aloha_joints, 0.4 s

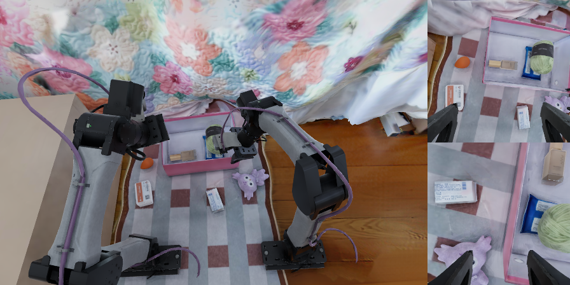R joints 19 103 84 -69 -26 -85, 299 -49 159, -10 44 -89, 97 24 1, 47. L joints -12 74 94 -79 -4 -25, 279 184 337, 51 -4 -86, 20 -97 16, 73. Camera -80 8 890, 51 0 -86, -4 -100 -2
[-0.206, 1.299, 1.639, -1.378, -0.063, -0.432, 0.82, 0.328, 1.791, 1.471, -1.196, -0.459, -1.476, 0.52]

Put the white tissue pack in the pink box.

[-0.372, 1.217, 1.425, -1.268, -0.186, -0.583, 0.81, 0.242, 1.697, 1.350, -1.229, -0.471, -1.587, 0.53]
